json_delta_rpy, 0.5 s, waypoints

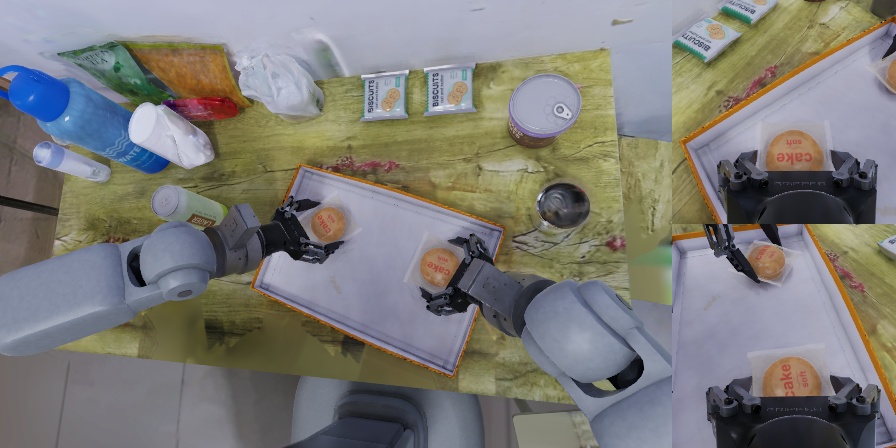R 365 -174 24, 29 50 -82, 86 -50 0, 90. L 439 12 26, 33 -48 -81, -82 -57 0, 85. Camera 310 -203 719, 17 28 -94, 5 -96 -28

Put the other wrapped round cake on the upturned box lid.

{"right": {"position": {"x": 0.2, "y": 0.4, "z": 0.2}, "rotation": {"roll": 0.0, "pitch": 0.0, "yaw": -0.1}, "grip": 1.00}, "left": {"rotation": {"roll": -0.1, "pitch": 0.2, "yaw": 0.0}, "grip": 1.00}}
